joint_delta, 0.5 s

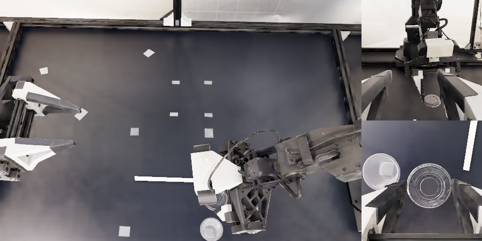R joints 7 0 41 0 24 0, -43 -93 65, -6 40 -91, 99 12 -1, 45. L joints 0 -32 73 1 -46 -1, 3 135 264, 0 -100 8, -100 0 0, 47. Camera -196 -31 697, 44 1 -90, 3 -100 0

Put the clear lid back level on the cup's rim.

R560515477498492499489 L500500500500500500501
